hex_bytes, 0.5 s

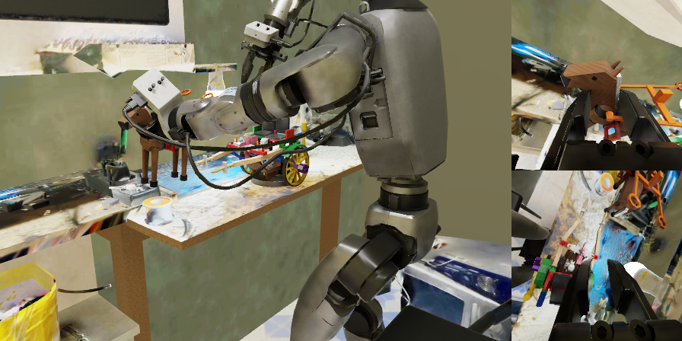R -13 76 854, -40 89 -21, -90 -34 28, 19. L -188 132 718, -70 16 70, 57 -46 68, 33. Camera 302, 0 29 96, 100 0 0

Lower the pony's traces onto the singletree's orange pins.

89E843823774858927C1176878070F78E74D708FFF
